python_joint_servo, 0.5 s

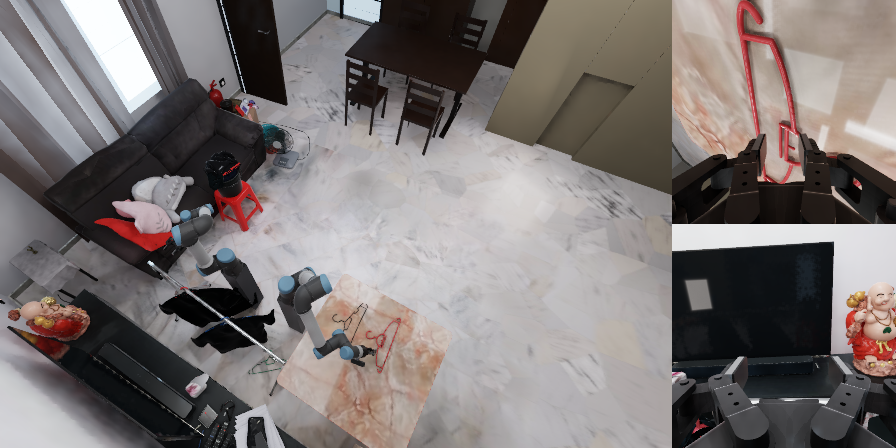R joints -306 -85 125 -45 -33 -172, 153 -621 984, 100 -4 -6, -5 -100 -5, 72. L joints -123 -56 105 -150 -50 52, 101 938 812, -46 47 -75, 0 -84 -54, 30. Camera 608 923 3115, -47 -23 -85, -44 90 0
right.servo_j([-5.333, -1.490, 2.178, -0.791, -0.581, -3.005])
right.gripper.move(0.072)
left.servo_j([-2.149, -0.969, 1.824, -2.611, -0.868, 0.913])
left.gripper.move(0.030)

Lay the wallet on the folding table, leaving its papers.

left.servo_j([-2.153, -0.988, 1.829, -2.597, -0.870, 0.911])
